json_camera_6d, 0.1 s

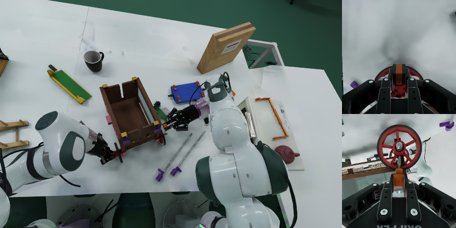R -23 58 817, -88 45 -15, 45 71 -54, 22. L -265 183 774, 25 49 84, -46 -70 55, 23. Camera 868, 19 -42 -89
{"right": {"position": [-0.023, 0.058, 0.817], "rotation": [0.139, 0.541, 0.829, 0.454, 0.710, -0.539], "gripper": 0.022}, "left": {"position": [-0.265, 0.183, 0.774], "rotation": [-0.852, 0.522, -0.044, -0.458, -0.701, 0.547], "gripper": 0.023}}

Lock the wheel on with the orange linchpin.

{"right": {"position": [-0.024, 0.061, 0.822], "rotation": [0.149, 0.535, 0.832, 0.453, 0.711, -0.538], "gripper": 0.000}, "left": {"position": [-0.265, 0.183, 0.774], "rotation": [-0.853, 0.520, -0.044, -0.457, -0.702, 0.547], "gripper": 0.000}}
